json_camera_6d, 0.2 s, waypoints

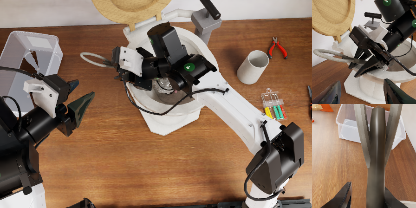R -102 -86 720, -85 4 53, 6 -98 17, 27. L -162 -29 572, 60 -59 54, 78 57 -24, 46. Camera 901, 1 -38 -92
{"right": {"position": [-0.102, -0.086, 0.720], "rotation": [-0.531, -0.176, -0.829, 0.058, -0.984, 0.171], "gripper": 0.027}, "left": {"position": [-0.162, -0.029, 0.572], "rotation": [0.171, -0.569, -0.804, 0.785, 0.572, -0.238], "gripper": 0.046}}

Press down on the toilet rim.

{"right": {"position": [-0.041, -0.088, 0.689], "rotation": [-0.527, -0.171, -0.833, 0.085, -0.985, 0.148], "gripper": 0.037}, "left": {"position": [-0.162, -0.030, 0.571], "rotation": [0.181, -0.567, -0.804, 0.784, 0.577, -0.230], "gripper": 0.047}}
